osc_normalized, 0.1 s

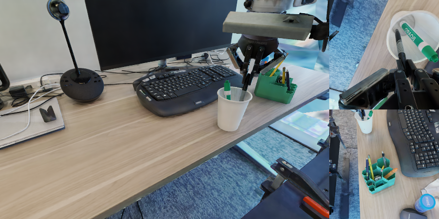R 532 53 143, 12 -12 -99, 87 49 4, 11. Camera 254 455 330, 75 -40 -53, -49 -87 -3

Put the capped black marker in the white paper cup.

[0.000, 0.001, -0.015, 0.000, 0.000, 0.000, 1.00]
